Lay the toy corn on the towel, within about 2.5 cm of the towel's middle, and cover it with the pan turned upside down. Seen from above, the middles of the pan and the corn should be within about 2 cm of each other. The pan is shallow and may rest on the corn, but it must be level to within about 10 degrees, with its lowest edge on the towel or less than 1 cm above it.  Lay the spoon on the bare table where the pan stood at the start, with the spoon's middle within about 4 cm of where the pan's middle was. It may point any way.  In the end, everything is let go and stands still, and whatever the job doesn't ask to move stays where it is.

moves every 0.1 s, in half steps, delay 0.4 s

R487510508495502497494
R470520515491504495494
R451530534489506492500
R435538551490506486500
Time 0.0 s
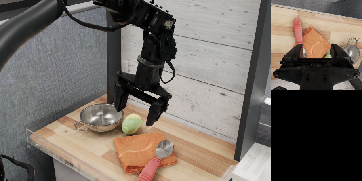C527 R502574369478598505414479546057

R421544562493504483500
R414546567497504482500
R414544569501500482500
R416540570505498483500
R436530555506498489500
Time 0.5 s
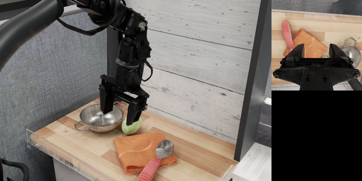C527 R492579376485599498417489555051

R454524538507498493500
R477514520506500497500
R491506510
R499502508
R499502506
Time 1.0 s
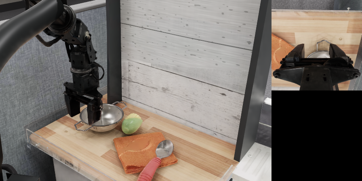C527 R474588389498600497419501559051

R499504504
R499504506
R500502502
hold
hold
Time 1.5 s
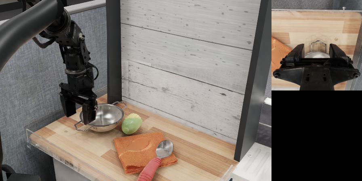C527 R473589391499600498419501558051

hold
hold
R497512496
R497526492496500501500
R497532492
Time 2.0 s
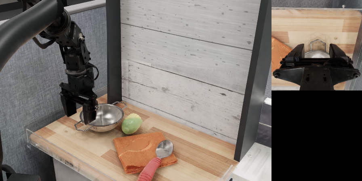C527 R473589391500600499419500558051

R497536494
R499530494
R499524496
R499514496
R499506496
R499504496
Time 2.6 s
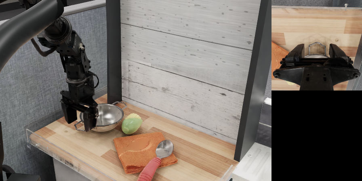C527 R473594392500600499419500558051

R498502498
R498502498
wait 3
R500502498500502502470
R500502498500502502470
R502500500500500500483
R502500500500500500486
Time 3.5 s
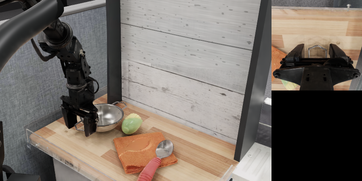C527 R472597391500600499419501558051

R502500498500500500486
R502500500500500500486
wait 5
R501474504502500500490
R502448510504500499490
R516436497
R528428483
R558448456494498501490
R583470440492496501490
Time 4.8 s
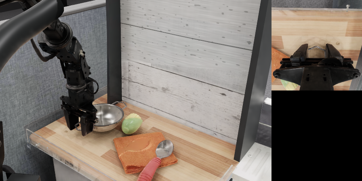C527 R472596392499600500419500559036

R598486429494500501490
R604492428494502503490
R609492434496500503490
R611492435496502503490
R606496430494502503490
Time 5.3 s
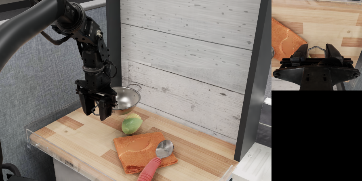C527 R484586387501600503416499554036

R601498427495502505490
R592514432495502507490
R585526439499502504490
R544544456497502507490
R510554474495504507490
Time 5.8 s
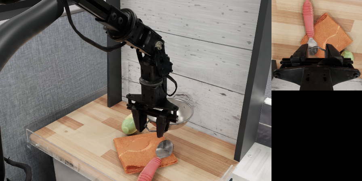C527 R511585372503600503413502549036

R499542492
R500530500
R502514502
R502504502
hold
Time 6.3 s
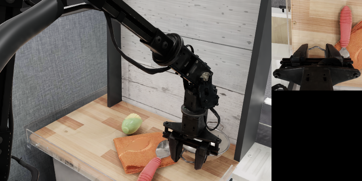C527 R524594361498600499414499550036

hold
R500498502502496500516
R500498502502498500516
R502498500500500498511
R500498500
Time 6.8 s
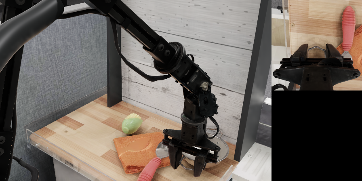C527 R524597361498600499414499550036

R505476503
R511456502502500498500
R489456498500498502500
R471458495499494506500
R438474494500488514500
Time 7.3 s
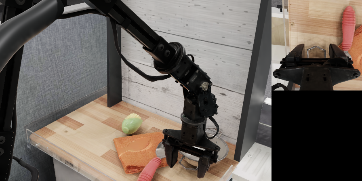C527 R524597361498600500413499549050

R416488494505484517500
R412504492505484517500
R421512491503488516500
R452512494500492510500
R479510497499496506500
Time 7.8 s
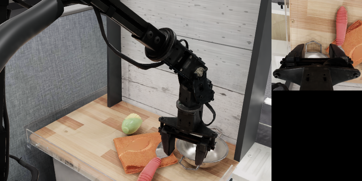C527 R520590362499600505411497546050

R492504501
R496500499
hold
hold
hold
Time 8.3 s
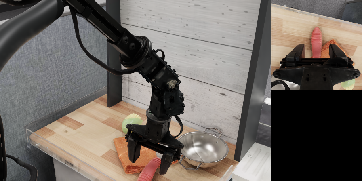C527 R507593360488599505409487540050

hold
R498514502500498500496
R496530503
R496536503
R494536501
R496522501
R498508500
hold
